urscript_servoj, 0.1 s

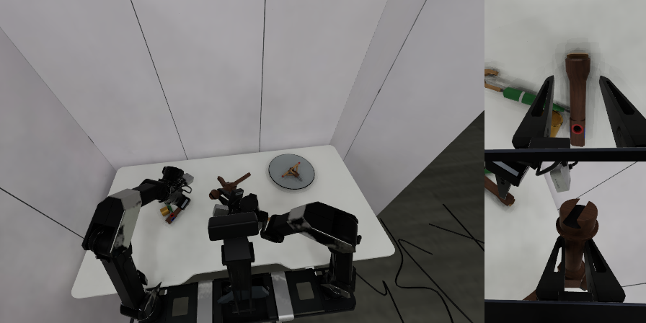R joints 60 108 -48 -53 -18 -53, 288 49 181, 74 66 -12, 45 -37 81, 22. L joints -19 107 -69 28 1 22, 360 223 48, 39 -10 -92, -61 -78 -17, 51. Camera -122 -13 809, 66 -4 -75, -10 -99 -3
servoj([1.0437, 1.8874, -0.8389, -0.9186, -0.3188, -0.9236]) # right
rq_move(197) # right
servoj([-0.3380, 1.8701, -1.2089, 0.4822, 0.0241, 0.3837]) # left
rq_move(120) # left

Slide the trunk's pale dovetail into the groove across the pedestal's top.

servoj([1.0170, 1.8932, -0.8336, -0.9143, -0.3151, -0.7706]) # right
rq_move(255) # right
servoj([-0.3400, 1.8618, -1.2006, 0.4740, 0.0285, 0.3827]) # left
rq_move(118) # left
